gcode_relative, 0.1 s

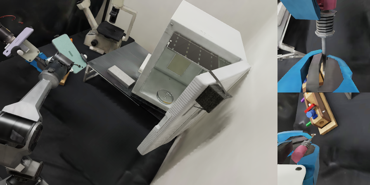R 338 -7 216, 49 49 -72, 8 -85 -53, 40. L 372 42 149, 39 -74 -55, -83 -2 -55, 5. Camera -174 -509 867, 74 13 -66, 47 -80 37

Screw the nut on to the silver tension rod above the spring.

T1 G91 G1 X0.4 Y-0.1 Z0.2 A-5.7 B-4.8 C8.1 S41.1
T2 G91 G1 X0.0 Y0.0 Z0.0 A0.0 B0.0 C0.0 S0.0
